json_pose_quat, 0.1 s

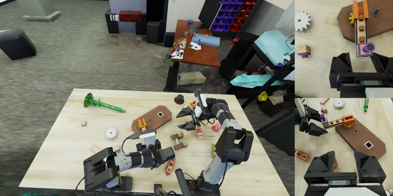R 331 -123 164, -1 87 -50, 100 1 0, 58. L 222 76 68, 70 24 -68, 29 -96 -4, 59. Camera -58 76 865, 63 1 -78, 4 -100 2
{"right": {"position": [0.331, -0.123, 0.164], "rotation": [0.355, -0.609, -0.616, -0.352], "gripper": 0.058}, "left": {"position": [0.222, 0.076, 0.068], "rotation": [0.075, -0.907, -0.128, -0.395], "gripper": 0.059}}

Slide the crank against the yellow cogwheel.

{"right": {"rotation": [0.355, -0.609, -0.616, -0.351]}, "left": {"position": [0.228, 0.073, 0.077], "rotation": [0.063, -0.900, -0.134, -0.409], "gripper": 0.060}}
